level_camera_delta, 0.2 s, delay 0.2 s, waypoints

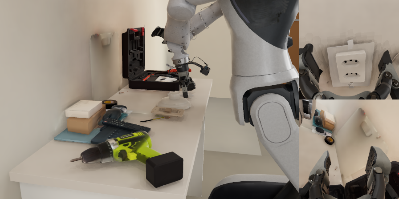R 42 120 1514, -56 -2 -83, -63 -64 44, 66. L 177 376 1378, 23 97 -6, -25 0 -97, 106. Camera 388, 0 28 96, 100 1 0

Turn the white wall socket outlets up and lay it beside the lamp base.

R501500500500500500501 L500485500500500499501
